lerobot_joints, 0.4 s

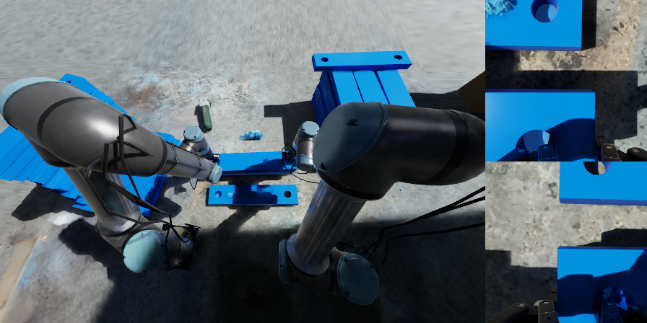R joints 85 -57 125 -158 -90 -11, 488 -212 103, 0 0 -100, -12 99 0, 38. L joints 67 -61 134 -164 -91 -30, 436 258 100, 0 -1 -100, -11 99 -1, 38. Camera 84 -10 968, 40 9 -91, 10 -99 -5
{"right_j1.pos": 85.3, "right_j2.pos": -57.4, "right_j3.pos": 124.9, "right_j4.pos": -157.5, "right_j5.pos": -90.1, "right_j6.pos": -11.3, "right_grip.pos": 44, "left_j1.pos": 66.7, "left_j2.pos": -60.8, "left_j3.pos": 134.3, "left_j4.pos": -163.7, "left_j5.pos": -90.7, "left_j6.pos": -29.8, "left_grip.pos": 44}

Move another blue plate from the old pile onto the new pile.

{"right_j1.pos": 85.6, "right_j2.pos": -56.7, "right_j3.pos": 123.4, "right_j4.pos": -156.7, "right_j5.pos": -90.2, "right_j6.pos": -11.0, "right_grip.pos": 0, "left_j1.pos": 67.4, "left_j2.pos": -60.1, "left_j3.pos": 132.7, "left_j4.pos": -162.8, "left_j5.pos": -90.6, "left_j6.pos": -29.3, "left_grip.pos": 0}
